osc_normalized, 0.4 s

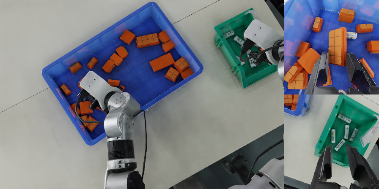R 309 -386 121, 42 10 -90, 47 -88 12, 23. L 414 27 30, 59 32 -74, 45 -89 -3, 27. Camera 150 7 1017, 19 -9 -98, -43 -90 0

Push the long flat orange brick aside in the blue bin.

[0.000, 0.000, 0.000, 0.000, 0.000, 0.000, 0.48, -0.018, -0.018, -0.017, 0.000, 0.019, 0.013, 0.01]
